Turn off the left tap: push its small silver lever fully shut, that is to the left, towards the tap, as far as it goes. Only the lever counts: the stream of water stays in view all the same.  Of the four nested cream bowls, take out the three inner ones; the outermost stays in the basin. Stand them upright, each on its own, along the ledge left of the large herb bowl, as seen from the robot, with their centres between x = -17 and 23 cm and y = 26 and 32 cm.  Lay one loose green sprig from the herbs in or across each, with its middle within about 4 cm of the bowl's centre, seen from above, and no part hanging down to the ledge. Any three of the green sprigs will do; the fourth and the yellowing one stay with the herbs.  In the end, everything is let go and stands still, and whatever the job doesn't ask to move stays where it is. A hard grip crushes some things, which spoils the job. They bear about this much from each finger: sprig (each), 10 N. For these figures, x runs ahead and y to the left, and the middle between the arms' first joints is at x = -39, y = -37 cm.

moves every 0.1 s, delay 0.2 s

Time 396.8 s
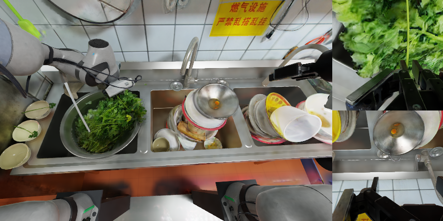C560 R597578325496586551400499494088e596540173 L432664365491600502423494437015e410528274

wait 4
L502501501
L502502501
L502503501
L502503501500500499490
L502503501500500499490
L502503501500500499490
L502503501
L502503501
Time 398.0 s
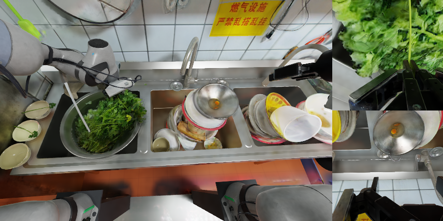C560 R597578325496586551400499494088e596540173 L432664365491600502423494436006e410528274

L502503501
L502503501
L502502501
L502502501
L502502501
L502501501
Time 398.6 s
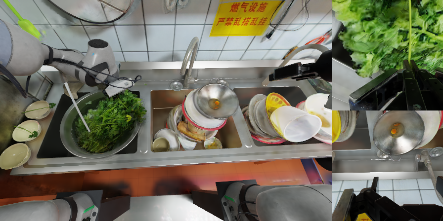C560 R597578325496586551400499494088e596540173 L432664365491600502423494436005e410528274

L502501501
L502500501
hold
hold
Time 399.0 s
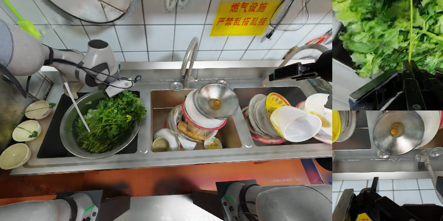C560 R597578325496586551400499494088e596540173 L432665365492600502423495436005e410529274

hold
hold
hold
hold
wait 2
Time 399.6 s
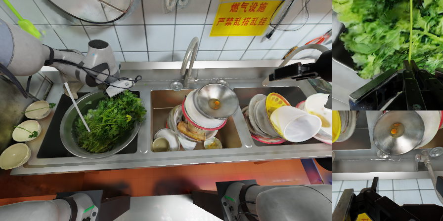C560 R597578325496586551400499494088e596540173 L433665365492600502423495436005e410529274

hold
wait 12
L499499500500500500514
L499500500500500500506
L499500500500500500505
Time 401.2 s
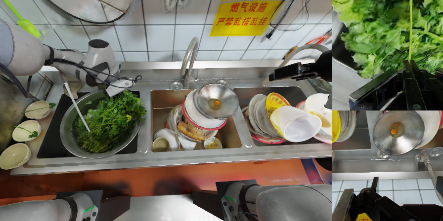C560 R597578325496586551400499494088e596540173 L433665365492600502423495436006e410529274

L499500500500500500493
hold
hold
hold
